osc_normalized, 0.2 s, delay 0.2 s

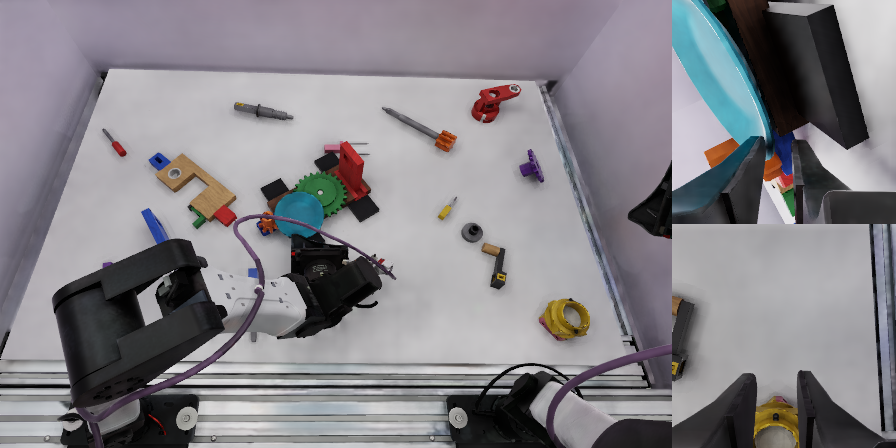R 258 -451 248, 71 -5 -70, -7 -100 1, 18. L 303 52 32, 87 8 -49, -50 3 -87, 14. Camera -2 3 704, 46 -3 -89, 0 -100 3

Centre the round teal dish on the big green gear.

[0.000, 0.000, 0.000, 0.000, 0.000, 0.000, 0.56, 0.000, -0.003, -0.001, 0.000, 0.000, 0.000, 0.70]
